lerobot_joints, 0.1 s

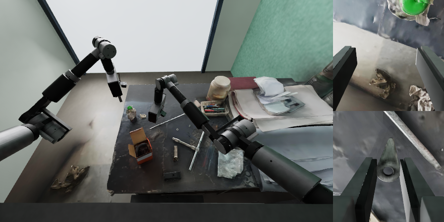R joints 156 -115 -110 -25 13 87 139, 627 69 52, 4 12 -99, -95 31 0, 14. L joints -142 -82 137 -81 -42 113 21, 666 262 206, 0 1 -100, -93 -36 0, 39. Torso joints 544. Base. Head 0 52. Camera 146 1 743, 62 0 -79, 0 -100 0
{"right_j1.pos": 155.8, "right_j2.pos": -115.3, "right_j3.pos": -110.3, "right_j4.pos": -24.9, "right_j5.pos": 13.3, "right_j6.pos": 87.4, "right_j7.pos": 139.3, "right_grip.pos": 18, "left_j1.pos": -141.9, "left_j2.pos": -82.4, "left_j3.pos": 136.7, "left_j4.pos": -80.7, "left_j5.pos": -42.4, "left_j6.pos": 112.6, "left_j7.pos": 20.6, "left_grip.pos": 48, "t1.pos": 544.3, "forward.pos": 0.0, "left.pos": 0.0, "turn_left.pos": 0.0, "pan.pos": 0.0, "tilt.pos": 51.5}

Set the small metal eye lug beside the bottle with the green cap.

{"right_j1.pos": 155.8, "right_j2.pos": -115.3, "right_j3.pos": -110.3, "right_j4.pos": -25.0, "right_j5.pos": 13.3, "right_j6.pos": 87.4, "right_j7.pos": 139.3, "right_grip.pos": 0, "left_j1.pos": -141.9, "left_j2.pos": -82.4, "left_j3.pos": 136.7, "left_j4.pos": -80.7, "left_j5.pos": -42.4, "left_j6.pos": 112.6, "left_j7.pos": 20.6, "left_grip.pos": 46, "t1.pos": 544.3, "forward.pos": -0.2, "left.pos": 9.6, "turn_left.pos": 0.0, "pan.pos": 0.0, "tilt.pos": 51.4}
